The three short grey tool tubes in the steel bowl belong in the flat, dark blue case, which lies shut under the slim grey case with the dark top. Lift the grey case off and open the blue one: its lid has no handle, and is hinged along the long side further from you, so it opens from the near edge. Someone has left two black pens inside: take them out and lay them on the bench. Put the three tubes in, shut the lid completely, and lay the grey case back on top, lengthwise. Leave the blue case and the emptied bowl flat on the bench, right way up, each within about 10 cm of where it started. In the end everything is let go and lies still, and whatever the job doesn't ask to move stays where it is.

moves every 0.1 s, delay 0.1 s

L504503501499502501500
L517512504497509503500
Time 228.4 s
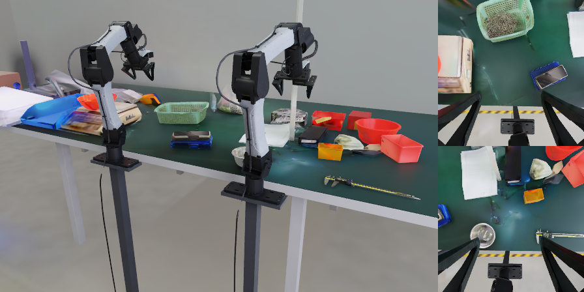C521 R571568558517589542590503457098 L412565637521588543590500456099

L535526507494519507500
L554541507491529511500
L569554502489537515500
L577564491489542518500
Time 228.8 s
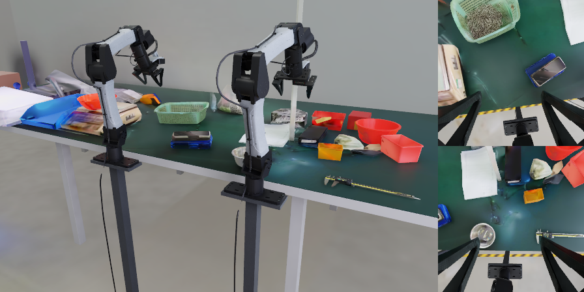C521 R571568558517589542590503457098 L425574639523593530578501437099

L580570479490546519500
L575571467491547519500
L566568459492545518500
L552562456494541517500
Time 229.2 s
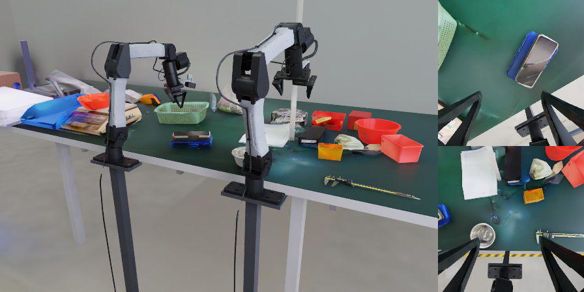C521 R571568558517589542590503457098 L452597631513599506537501407099

L538550461496533513500
L522533474498523509500
L509516488500512504500
L503506498501506502500
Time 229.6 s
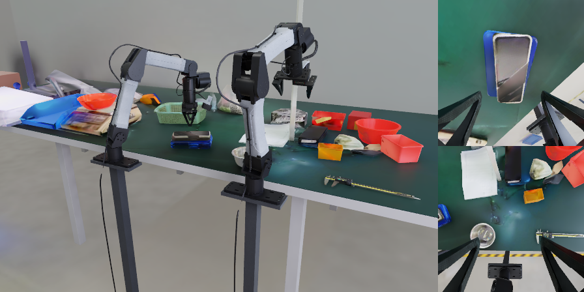C521 R571568558517589542590503457098 L465613619500600498504498400099

L501503500
L501502500
L501503499
L501503499
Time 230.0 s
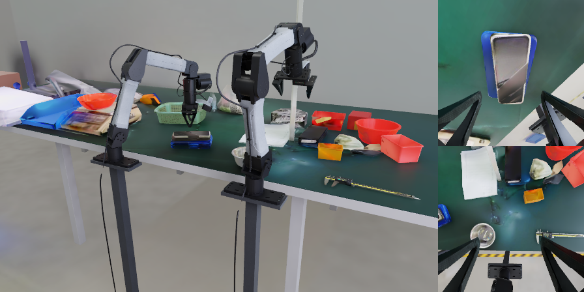C521 R571568558517589542590503457098 L465613619499600498501499400099

L501502499
L501502499
hold
hold
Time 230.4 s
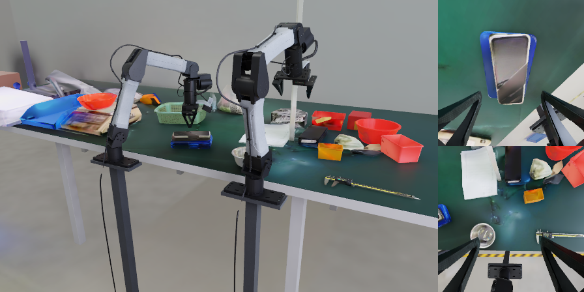C521 R571568558517589542590503457098 L465614619498600498500498400099

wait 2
L499509500
L498517500
L495523499
L495522499
